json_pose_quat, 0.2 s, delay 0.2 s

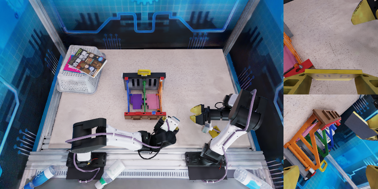R 210 -247 116, 15 95 -26, -73 28 63, 79. L 158 -125 119, 73 -51 -46, -61 -78 -11, 51. Camera -151 12 970, 49 1 -87, 0 -100 -1
{"right": {"position": [0.210, -0.247, 0.116], "rotation": [0.297, -0.276, 0.744, 0.531], "gripper": 0.079}, "left": {"position": [0.158, -0.125, 0.119], "rotation": [0.123, 0.798, -0.305, 0.505], "gripper": 0.051}}

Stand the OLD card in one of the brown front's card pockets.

{"right": {"position": [0.202, -0.245, 0.118], "rotation": [0.277, -0.274, 0.746, 0.540], "gripper": 0.080}, "left": {"position": [0.176, -0.059, 0.127], "rotation": [0.038, 0.883, -0.065, 0.463], "gripper": 0.040}}
